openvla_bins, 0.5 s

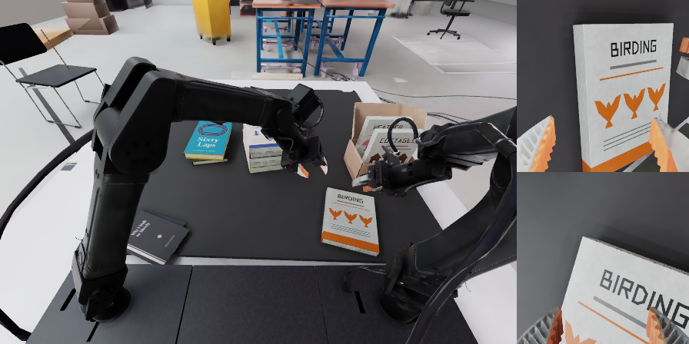R 286 39 608, -50 27 83, 85 34 40, 42. L 151 -1 590, 60 54 59, 78 -22 -59, 48. Camera 539, 0 -72 -70

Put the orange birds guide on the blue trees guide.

154 169 107 125 135 140 119 157 171 126 127 137 136 133
